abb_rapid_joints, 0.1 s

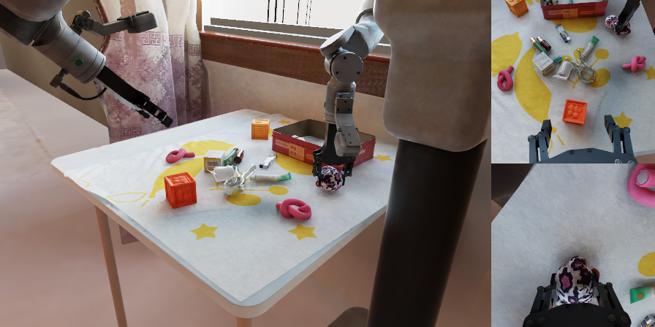R joints 72 14 -118 -108 1 51 52, 202 1 28, 1 0 -100, 66 75 1, 42. L joints -69 76 85 -78 -42 -9 -78, 383 327 199, 1 -71 -71, -100 -2 1, 72. Camera -225 623 384, 70 -60 -40, -65 -76 0
T_ROB_R: MoveAbsJ [71.8,13.6,-117.5,-108.5,0.6,51.5,52.1], vmax, fine, tool0;
T_ROB_R: g_MoveTo 42.3;
T_ROB_L: MoveAbsJ [-69.3,76.1,84.8,-78.2,-42.5,-8.6,-77.9], vmax, fine, tool0;
T_ROB_L: g_MoveTo 72.4;

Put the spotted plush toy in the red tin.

T_ROB_R: g_MoveTo 34.2;
